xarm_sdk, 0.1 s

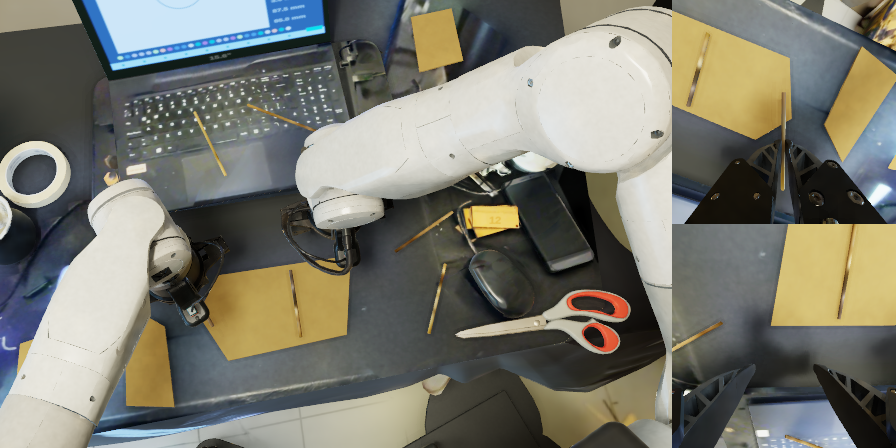R 434 -83 51, 13 -5 -99, 39 92 0, 72. L 456 143 47, 0 0 -100, -1 100 0, 3. Camera 157 90 965, 28 -17 -94, -53 -85 0
right.set_servo_cartesian([434.4, -82.9, 51.0, 179.8, 8.1, 157.1])
right.set_gripper_position(745)
left.set_servo_cartesian([456.2, 142.6, 46.7, 179.8, -0.2, -179.7])
left.set_gripper_position(34)

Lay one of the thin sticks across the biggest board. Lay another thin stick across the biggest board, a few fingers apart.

right.set_servo_cartesian([469.0, -144.8, 51.3, 180.2, 12.2, 156.5])
right.set_gripper_position(850)
left.set_servo_cartesian([409.2, 93.9, 42.5, 180.2, -0.1, -195.3])
left.set_gripper_position(0)
